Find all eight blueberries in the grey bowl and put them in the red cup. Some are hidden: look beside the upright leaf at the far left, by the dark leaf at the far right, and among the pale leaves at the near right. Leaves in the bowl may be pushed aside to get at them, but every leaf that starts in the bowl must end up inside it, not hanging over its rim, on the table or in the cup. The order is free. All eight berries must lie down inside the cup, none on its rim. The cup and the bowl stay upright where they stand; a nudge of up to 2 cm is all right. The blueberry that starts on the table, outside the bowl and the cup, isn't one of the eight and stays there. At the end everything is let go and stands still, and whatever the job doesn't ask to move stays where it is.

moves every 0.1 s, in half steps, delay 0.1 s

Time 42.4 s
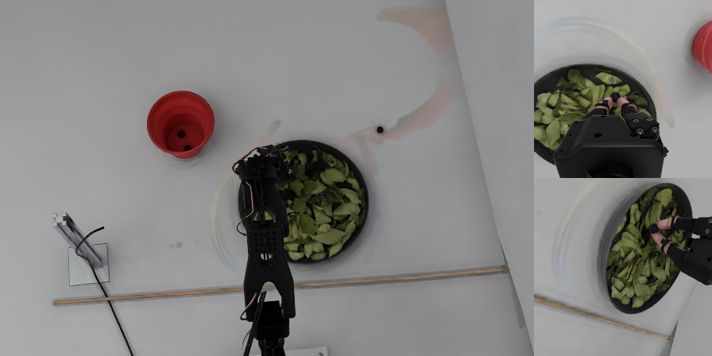C570 R490822364497599511545511412006

R476482524518468500500
R476480527518468500500
R473480529521468500500
R471480531521468500506
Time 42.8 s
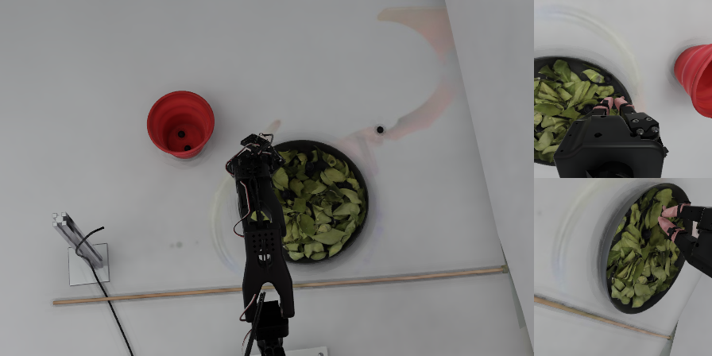C570 R485820368493598520565520427002

R468482528521468500500
R467484526520468499500
R466486525520468499506
R469486525521470497500
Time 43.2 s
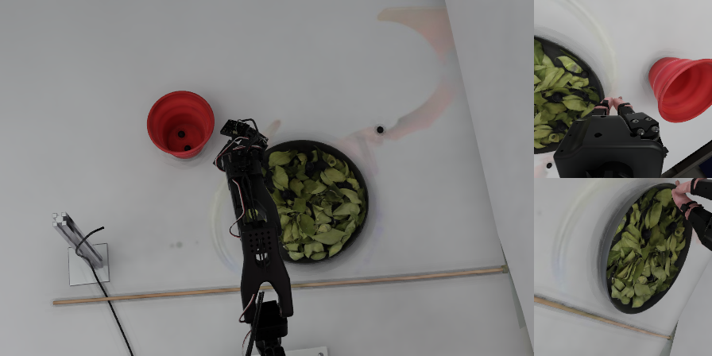C570 R479816373488594532581528448000

R469486522520470496500
R469486522521470497500
R469486522523470496500
R469490519522470494500
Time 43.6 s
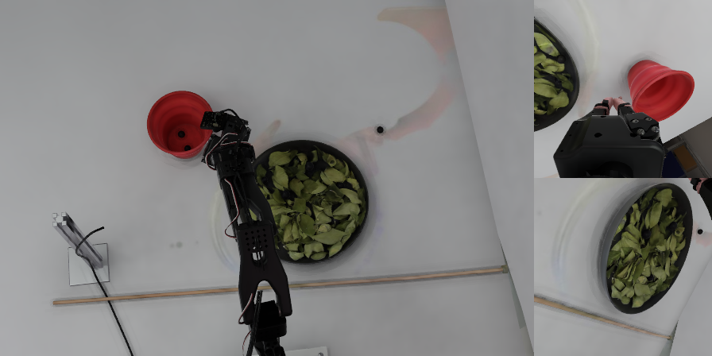C570 R473814378481589541591532473000

R469490519522470494500
R469492516522470494500
R473496515522472492500
R474498512522472492500
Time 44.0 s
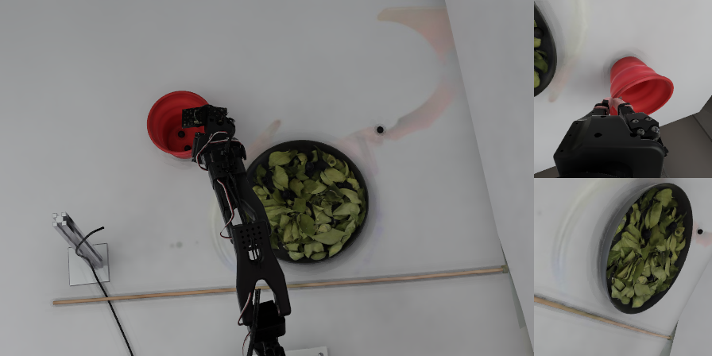C570 R467812381475583549596529499000

R485498510514484495500
R488502508512488495500
R487504509515484492500
R485506508515482492500
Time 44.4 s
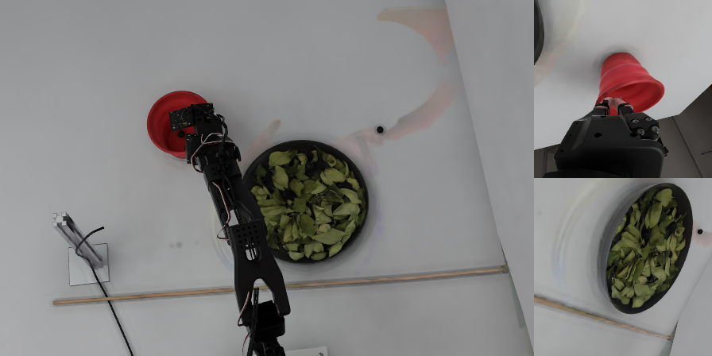C570 R463813383472579554596523516000

R492502507510492496500
R494504502506494498500
R493506504507492496500
R490508504510490496500
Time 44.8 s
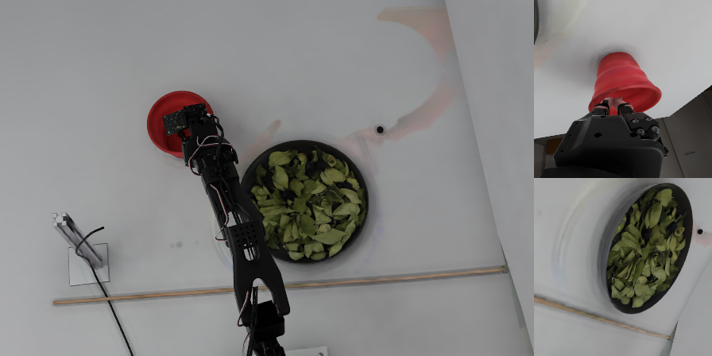C570 R462815383470577556595519524000

R491506502507492496500
R496502501
hold
hold
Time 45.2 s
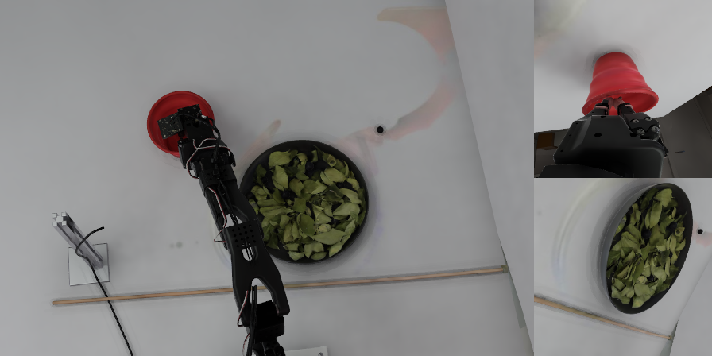C570 R460816384469575558594516529000

hold
hold
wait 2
R503490500497508505515
R510484502492516509515
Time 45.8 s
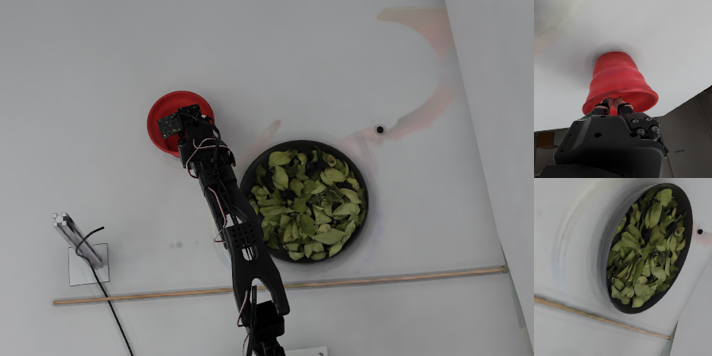C570 R460816384469575558594516529002

R514480501485524513511
R517482498482528516500
R519486497485530516500
R526488496483532514500
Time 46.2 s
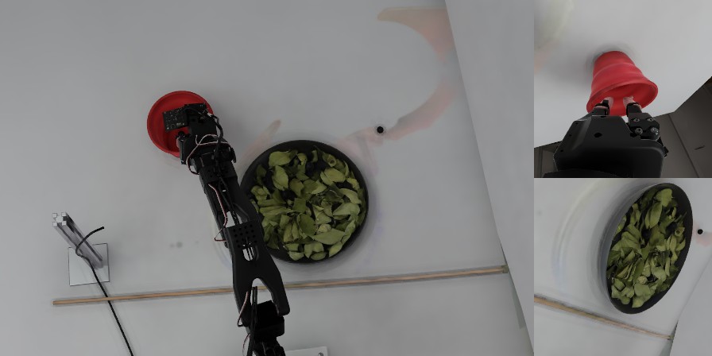C570 R461813383470578555595528513014

R529500493479534513500
R529500493481534511500
R530506489479534510500
R530508489479534510500
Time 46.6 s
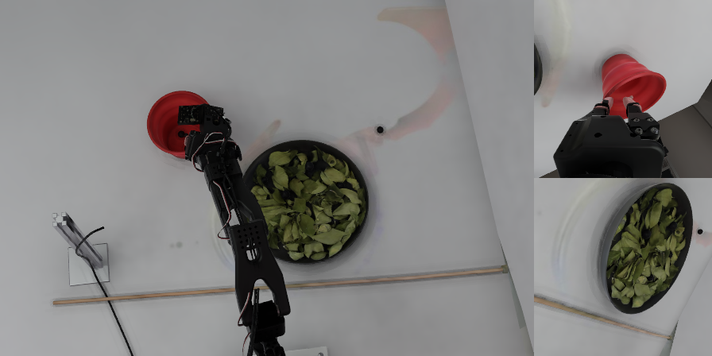C570 R465812382474582551592537488014

R530510489481534509500
R532512488481534509500
R532512488481536509500
R532512488481536509500
